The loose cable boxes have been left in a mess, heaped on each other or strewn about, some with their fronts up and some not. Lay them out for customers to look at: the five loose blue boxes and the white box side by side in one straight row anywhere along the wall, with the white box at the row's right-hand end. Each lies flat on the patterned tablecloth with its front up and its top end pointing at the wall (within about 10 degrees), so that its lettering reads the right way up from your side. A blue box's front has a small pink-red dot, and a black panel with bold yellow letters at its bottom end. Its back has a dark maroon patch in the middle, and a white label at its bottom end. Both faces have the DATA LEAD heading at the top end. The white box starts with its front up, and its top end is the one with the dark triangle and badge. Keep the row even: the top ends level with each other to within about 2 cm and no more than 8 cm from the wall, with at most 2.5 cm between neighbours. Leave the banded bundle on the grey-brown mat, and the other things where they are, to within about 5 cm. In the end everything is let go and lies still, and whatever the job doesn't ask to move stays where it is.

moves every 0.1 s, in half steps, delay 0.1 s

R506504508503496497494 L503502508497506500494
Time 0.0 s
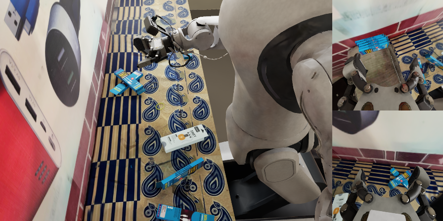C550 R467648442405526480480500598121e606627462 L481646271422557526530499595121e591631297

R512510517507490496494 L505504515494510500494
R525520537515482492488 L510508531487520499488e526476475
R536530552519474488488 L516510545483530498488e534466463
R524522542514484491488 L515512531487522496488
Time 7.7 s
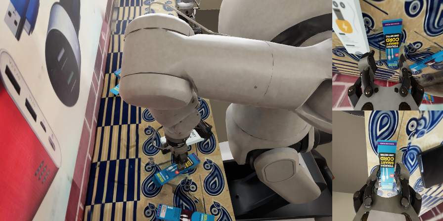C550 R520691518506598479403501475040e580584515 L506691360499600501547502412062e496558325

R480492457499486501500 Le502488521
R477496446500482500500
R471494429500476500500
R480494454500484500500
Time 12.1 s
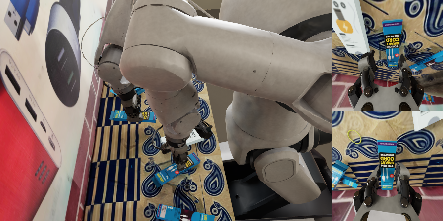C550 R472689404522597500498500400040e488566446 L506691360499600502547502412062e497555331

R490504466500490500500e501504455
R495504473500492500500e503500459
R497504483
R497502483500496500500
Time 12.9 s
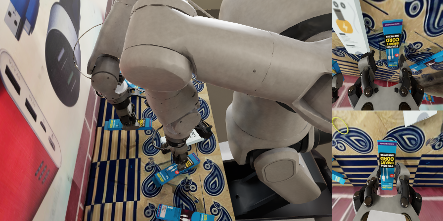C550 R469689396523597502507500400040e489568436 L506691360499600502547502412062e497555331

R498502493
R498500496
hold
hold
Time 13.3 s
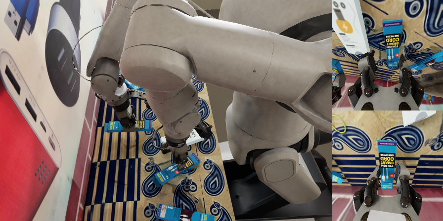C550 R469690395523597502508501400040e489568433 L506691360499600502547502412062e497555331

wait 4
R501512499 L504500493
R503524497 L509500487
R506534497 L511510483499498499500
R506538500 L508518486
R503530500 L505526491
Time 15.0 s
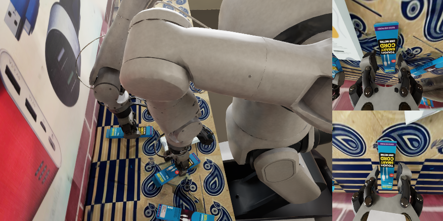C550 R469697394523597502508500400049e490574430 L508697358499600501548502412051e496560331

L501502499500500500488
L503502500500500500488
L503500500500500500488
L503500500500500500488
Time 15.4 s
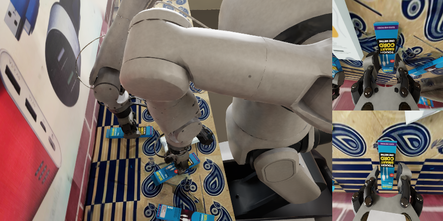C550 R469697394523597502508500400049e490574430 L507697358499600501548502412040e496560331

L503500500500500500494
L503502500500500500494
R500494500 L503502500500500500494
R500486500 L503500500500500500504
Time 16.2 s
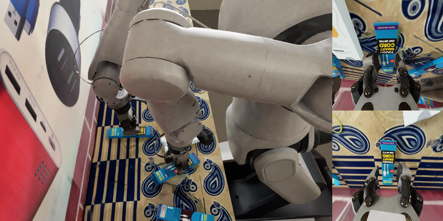C550 R469692395522598502507501400051e490568432 L507696358499600502549502413039e496560331

R487482570503524506508 L497476500
R486490574503526506500 L496468502500502500500
R490496567502524504500 L496468504
R490496567502524504500 L476476514500508500500
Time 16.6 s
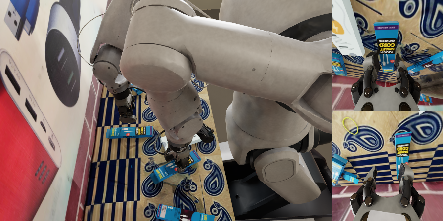C550 R466688408517598501492502400061e489562442 L507692358499600501548502412039e497555332

R488494571502526504500e504478545 L461482524500514500500
R490494567502524504500e506480541 L453486527501514501500
R488496563503522506500 L446492532501518501500e499502499
R490496561500522506500 L436498536501522501500e497510500
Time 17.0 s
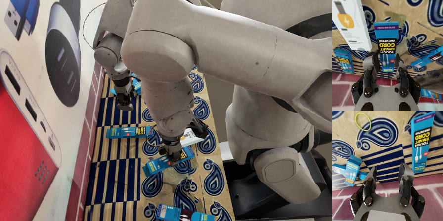C550 R463687421513599500475503403061e490559450 L501689361500600501539501408039e498552333

R490496567502524504500 L431500542503522500500
R493496543500516503500 L458500524501512501500
R494496541502516504500 L458500524500512503500
R492496553502520504500 L449502532500520500500
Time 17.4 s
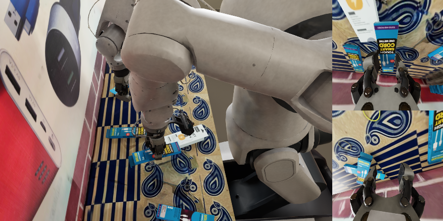C550 R461687431510600500463503407061e491557458 L490688367500600502527502404039e498554335

R490496567502524504500 L431500539500524500500e498524511
R493498543500516503500 L458500521500514500500e496522496
R494498541500516503500 L461502527503512500500
R491496554502520504500 L450502530500518500500
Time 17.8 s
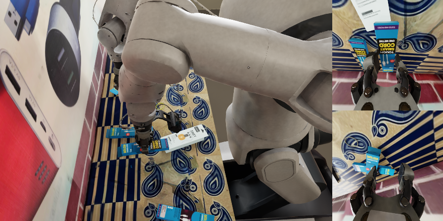C550 R459686441507600500451503413061e493555464 L480688373500600502514502401039e497557338

R488496566503522506500 L433500534500520503500
R494498538500514503500 L461502518499512501500
R497498533500512503500e511502532 L478502509499506501500e497518494
R494498538500514503500 L488502508e495518490
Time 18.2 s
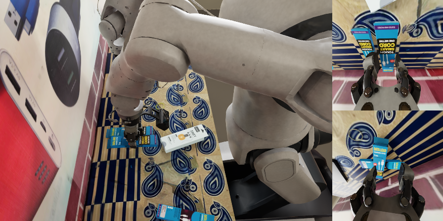C550 R457685451504600501441503419061e495555470 L470688378499600501503501400039e498560342

R494498538500516503500 L488500513501502499500
R494498533500514503500 L489500509501504499500
R495498526500510503500 L492502506
R497500521500508503500 L493502502500502500500
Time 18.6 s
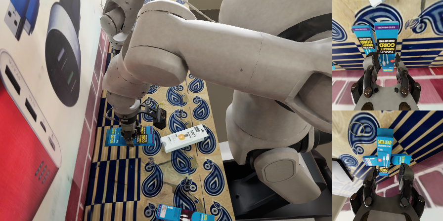C550 R456685458502600501435502424061e496555475 L468688380500600502500502400039e497562341

R498500517499506501500 L496502502
R498500514499506501500
R498500514500506500500 Le497508489
R496500513500506500500 Le497508486
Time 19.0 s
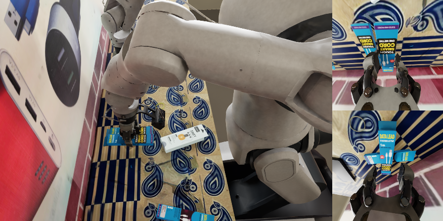C550 R455685461500600502432501427061e497555476 L467688380500600502499502400039e497563341

R499500513499506501500
R502500510
R502500504
hold
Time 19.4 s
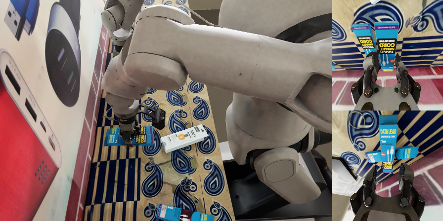C550 R455684464500600502430501429061e498555478 L467689380500600502499502400039e497564340

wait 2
R500516500 L499500499500498500500
R501532501 L497500497500494500500
R504544501 L496512499500492500500
R504546498 L497524500500492500500
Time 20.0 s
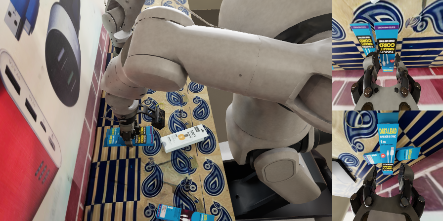C550 R455688464499600501429500429061e497557477 L467689380500600502502502400039e497565340

R503534497 L500534500
R503522497 L501536499
R500510497501500501494 L501528499
R500506497501500501494 L500518500
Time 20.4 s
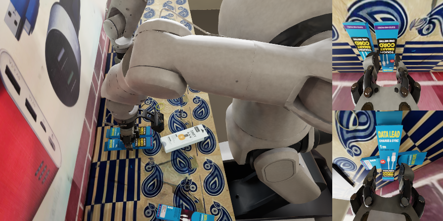C550 R455694464499600501429501429060e495562476 L467695380500600502505502400039e497570340

R501502496500498500488 L499508501500502500514
R500502497500498497488 L500504500500502500509
R500502497501500499488 L501502501500500500506
R500502500500500500488
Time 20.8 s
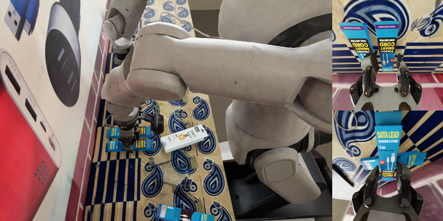C550 R455694464500600502429501429046e495562476 L466696380500600502505502400048e497571341

R503502497500500500488
R503502497500500500488
R501502499500500500488
R501502499500498500494
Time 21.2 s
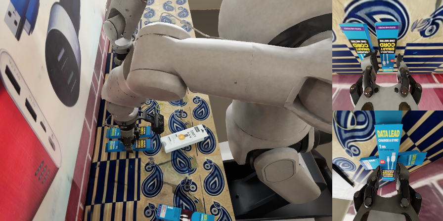C550 R455694464499600502429501429039e495562476 L467696380501600502505502400048e497571341

R501502499500498500494
R501494499500500500494 L500492497
R501486499500500500504 L500486497
R501470499 L499470499
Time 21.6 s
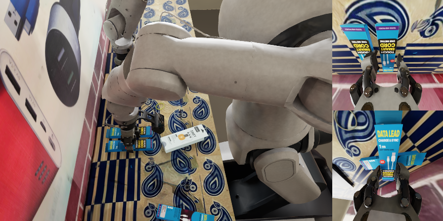C550 R455693463499600502430501429039e495562476 L467696380501600502505502400048e497571341

R501460501 L499456499
R501464493500512500500 L504460493500488503513
R504476484500522500500 L509472484500478503513
R505490472500530500500 L520486475501470499509
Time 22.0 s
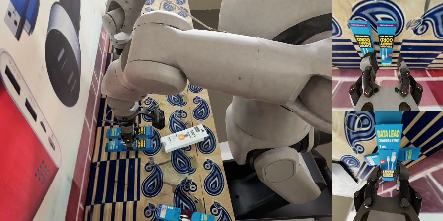C550 R455687463500600502425501433039e497557477 L468689379499600501510501401055e497565338

R507498466500536500500 L522492471501464499500
R509502464499538499500 L524496471501462499500
R514504464499536499500 L526496472501462499500e499482477
R513504466500536500500 L527498471501462499500e501478484
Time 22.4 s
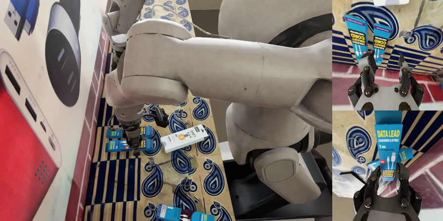C550 R457686457500600502410501456039e497557477 L472688373500600502536502407061e496563330

R511504464499536499500 L523496464499464501500
R510504463499536499500 L524496465499464501500
R510504463500536500500 L524498468500462500500
R513504463500536500500 L524496471501462499500
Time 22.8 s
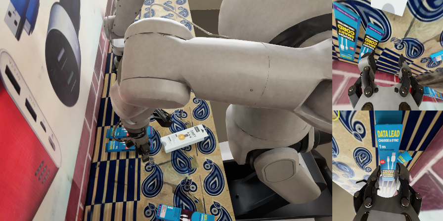C550 R459686451500600501401500483039e496558476 L478688366499600501560502420061e496561325

R513504463501536499500e496514499 L523496469501462499500e503484479
R511506464500536497500e496516499 L522496471500462500500e504482481
R511506461499536499500 L521496465499464501500
R510504466500536500500 L524498465500462500500
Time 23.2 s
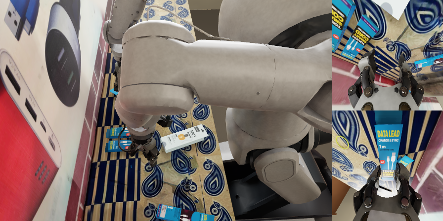C550 R461687444501600502401501511039e495560475 L483688360499600501580502440061e496559320

R511504461499536499500 L526498467500462500500
R513504463499536499500 L524498468500462500500
R513504463500538500500 L526498467500462500500
R513504463500536500500 L524498465500462500500e508490474
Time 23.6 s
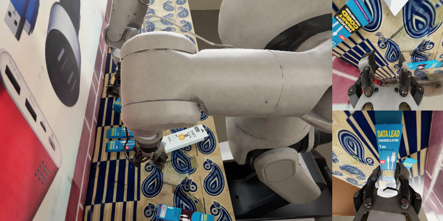C550 R463687437501600501408500539039e494562474 L488688354498600501594502465061e497558314

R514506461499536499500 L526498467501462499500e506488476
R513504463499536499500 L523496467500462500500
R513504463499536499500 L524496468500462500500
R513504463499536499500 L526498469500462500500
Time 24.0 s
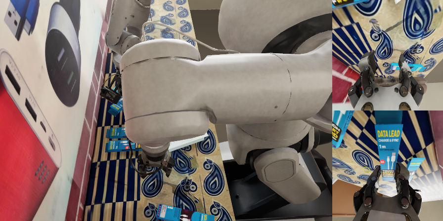C550 R465688430501600501422500563037e493565472 L493688347498600500600502492061e499557308

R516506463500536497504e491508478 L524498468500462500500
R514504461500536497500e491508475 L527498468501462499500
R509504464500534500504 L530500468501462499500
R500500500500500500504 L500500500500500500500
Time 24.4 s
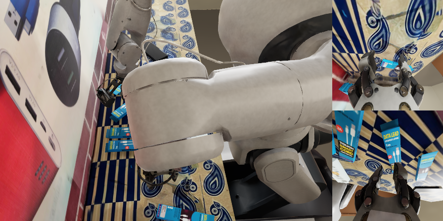C550 R467688423502600500443501582029e492567469 L498688341497600500598503520061e501558300

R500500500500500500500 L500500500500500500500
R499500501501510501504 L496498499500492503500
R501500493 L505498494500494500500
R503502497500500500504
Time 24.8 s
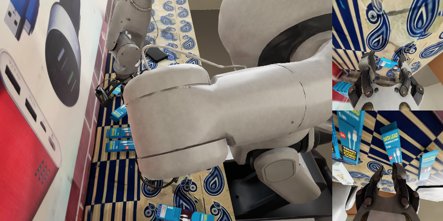C550 R467688422501600500446500584022e492567469 L498688340497600499597503523061e502558299

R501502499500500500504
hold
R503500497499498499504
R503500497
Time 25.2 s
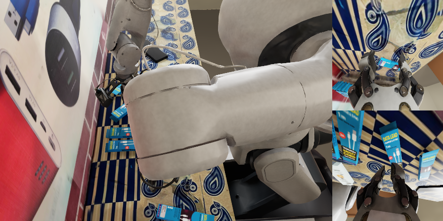C550 R467688422501600500446500584015e492567469 L498688340497600499597503523061e502558298

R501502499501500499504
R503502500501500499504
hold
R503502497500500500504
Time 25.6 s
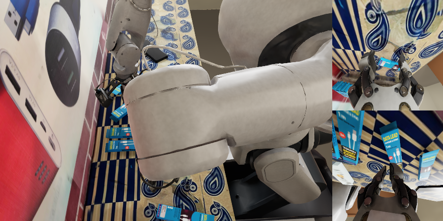C550 R467688423501600500446500584007e492567469 L499688340497600500597503524061e502558298

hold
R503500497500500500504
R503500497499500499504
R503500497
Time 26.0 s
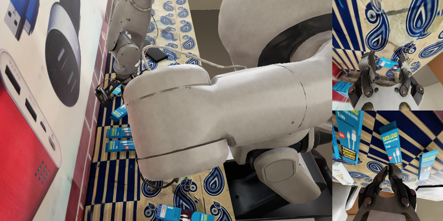C550 R467688423501600501446500584001e492567469 L498688340497600500597503524061e502558298

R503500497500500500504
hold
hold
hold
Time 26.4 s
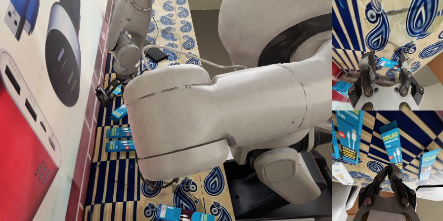C550 R467688423501600501446500584000e492567469 L498688340497600500597503524061e502558298

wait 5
R499502504500494500540
R497502509499490499540
R494502519500480500540
R491500524500476500531
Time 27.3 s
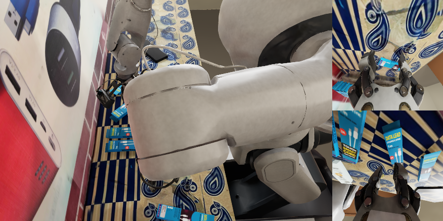C550 R467689423502600500441501581037e492567469 L498688340497600500597503524061e502558298

R491498522501484499519e498482490
R492498520503488500509e498482487
R489498517501484501500
R492500517501482501500
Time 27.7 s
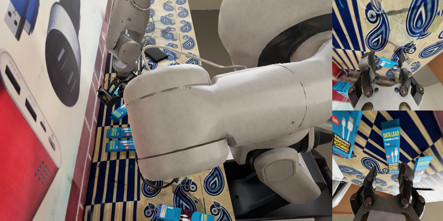C550 R466689426503600500431502572061e492564468 L498688340497600500597503524061e502558298

R494500516501486501500
R493500513500488500500
R493498513500488500500
R493498510501494501500
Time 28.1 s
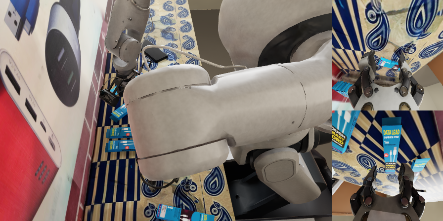C550 R465689428503600500424502565062e492564468 L498688340497600500597503524061e502558298

R495498506
R496500504
R497500503
R497500503
R497500503
R497500503
R497500503
R499500504
hold
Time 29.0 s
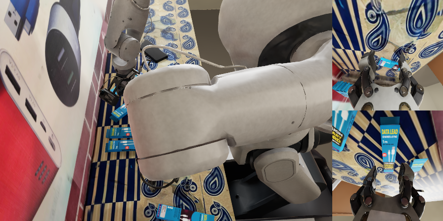C550 R465689429502600501423501564062e492563468 L498688340497600500597503524061e502558298

hold
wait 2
R500514500 L504500496499494499500
R499530501 L508500491497488497500
R503542500 L516500482497478494500
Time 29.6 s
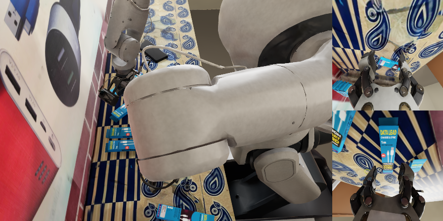C550 R464690430501600501423501564062e492564468 L499688339498600498596503526061e502558298

R506544500 L523500478496468493500
R506534500 L529502472494464492500
R504524501 L530502473494464489500e506502484
R503512500499498499494e495498479 L530500473494462489500e508500486
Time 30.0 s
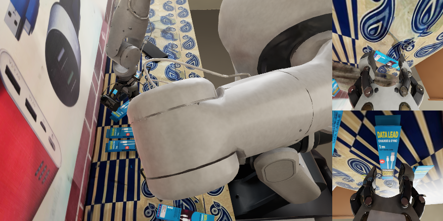C550 R464697430502600501423501564062e491569466 L503687334504600494588499548061e504559293

R504506498499498499494e495490476 L526500469494462492500
R500500500503498500488 L526500469494462492500
R499498499500500500488 L529500469493462490500
R500498500500500500488 L530502471493462490500
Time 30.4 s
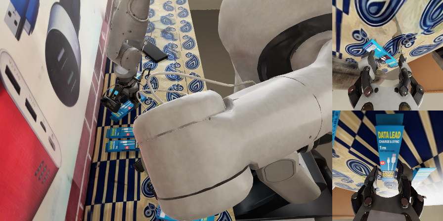C550 R465698430502600501422501563051e490568463 L509687328512599492571498570061e506559289

R500500500500500500488 L530502471493462490500
R500492500500500500488 L530500471493462490500e513500480
R501486501500500500488e500480489 L529500472494462492500e515498481
R501470501500502500488e503466491 L523500469494464492500
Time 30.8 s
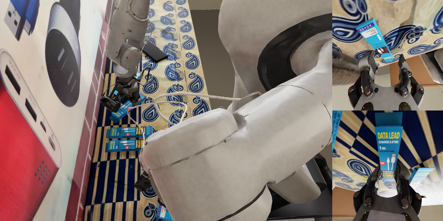C550 R464697430502600500422501563040e490567463 L515687322521597491549498587061e510561284

R500458500501500499494 L524500471494464492500
R506460500500510500494 L516502477494474495500
R513468501500520500494 L512502484496482496500
R527476495500528500504 L507502493499492499500
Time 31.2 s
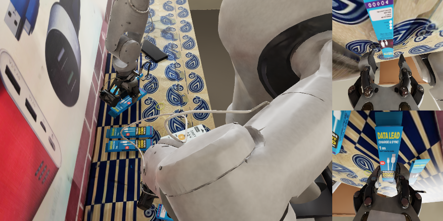C550 R465691430502600501426501567040e491561463 L519687318527596492529500596061e513561279

R532478489500534500500 L503502497e493492510
R537484475499536499500 Le489490515
R535486465497536500500
R527492454497536500500
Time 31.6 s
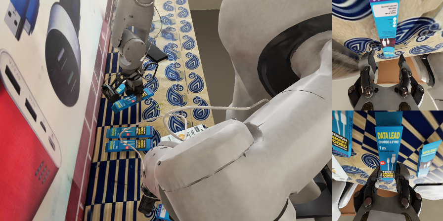C550 R471687427502600501445500584040e492559466 L520687317528596492527500596061e513560280

R518500451499534499500
R502508450499532499500
R493512455499530499500
R493512466499522499500 Le491492513
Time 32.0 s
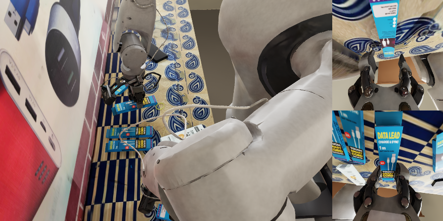C550 R473687418502600500468500595040e491563466 L520687317528596492527500596061e513560280

R496510472499518499500 Le489490515
R496508475499516499500
R495506476500514500500e493502475
R496506480500510500500e495496470
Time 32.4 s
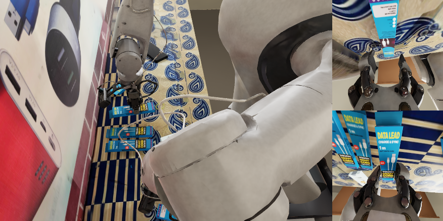C550 R472688413502600499481501598040e490567463 L520687317528596492527500596061e511559282

R497504486500508500500
R495502490500506500500
R498504490500506500500
R499504486500508500500e496492475 Le492494512
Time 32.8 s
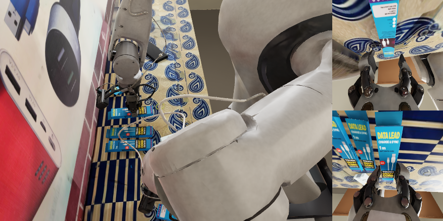C550 R471689411502600499487501599040e489567460 L520687317528596492527500596061e511558282

R501504484500510500500e496488469 Le492492512
R497500492
R499500499
hold
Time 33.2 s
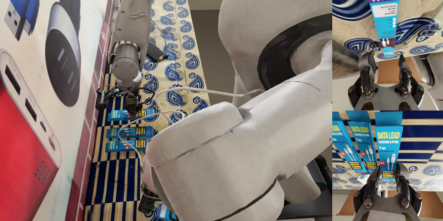C550 R471690409502600499492501600040e489566456 L520687317528596492527500596061e510558283

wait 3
R500512497 L499516501
R500524494 L499530501
R504536496 L501540501
R506540497 L503544503
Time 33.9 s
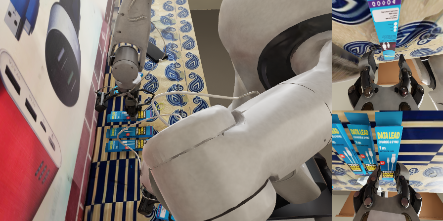C550 R470692408501600499492501600040e489568455 L519690317528596492527500596061e509560284

R504530498e496508472 L503534503
R503520500e497498470 L504522501e487510520
R499508501500498500514 L501510501501500499494e489500517
R499502501500498500510 L501502496499500499494
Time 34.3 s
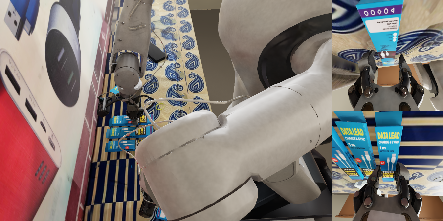C550 R471698408502600499492501600041e488570451 L520696318528596493527499596060e507565287

R500500500500498500506 L497500497499500501488
L499500499500500500488
L500500500500500500488
L501500499500500500488
